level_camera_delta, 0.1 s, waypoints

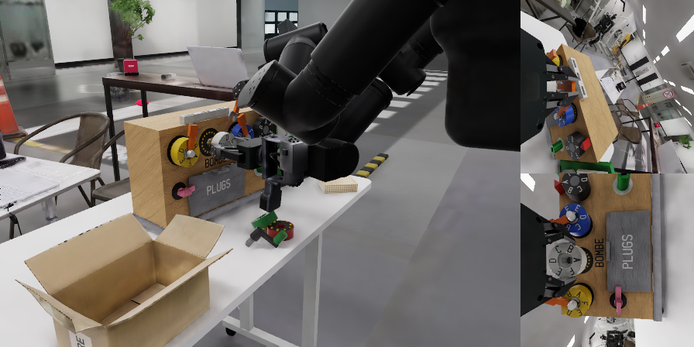R -88 284 1005, -76 -1 65, -65 1 -76, 66. L -43 166 1040, -80 39 46, 60 43 68, 22. Camera 500, 0 33 94, 100 0 0

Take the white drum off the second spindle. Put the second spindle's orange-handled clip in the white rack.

R512500490499501500459 L501500500501500501478
